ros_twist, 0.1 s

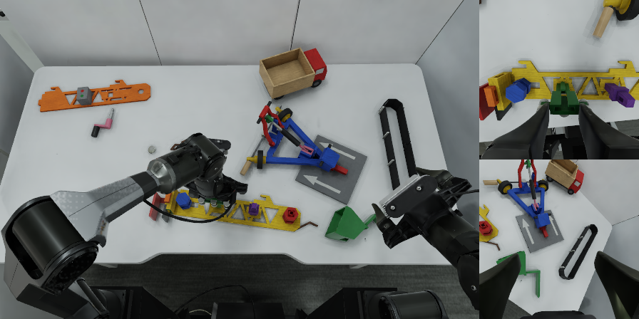R 196 -278 260, 71 11 -70, 54 -71 44, 90. L 239 72 104, 0 0 -100, -13 -99 0, 35. Camera 2 -3 847, 40 2 -92, 1 -100 -2

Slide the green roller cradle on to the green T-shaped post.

right_twist: {linear: {x: 0.000, y: 0.000, z: 0.000}, angular: {x: 0.00, y: 0.00, z: 0.00}}
right_gripper: {position: 0.090}
left_twist: {linear: {x: -0.003, y: 0.003, z: -0.005}, angular: {x: -0.04, y: 0.02, z: -0.01}}
left_gripper: {position: 0.000}
